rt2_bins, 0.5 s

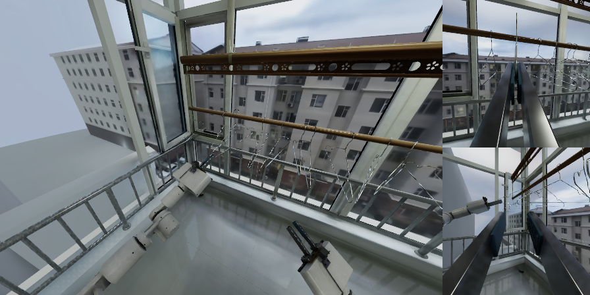R 361 -268 -28, 75 51 42, 56 -83 0, 28. L 620 41 112, 70 -62 35, -67 -75 1, 2. Base. Camera 49 -1 470, 88 0 -47, 0 -100 0

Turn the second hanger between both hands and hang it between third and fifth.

0 128 128 128 128 128 128 179 155 107 121 136 131 129 255 128 128 128
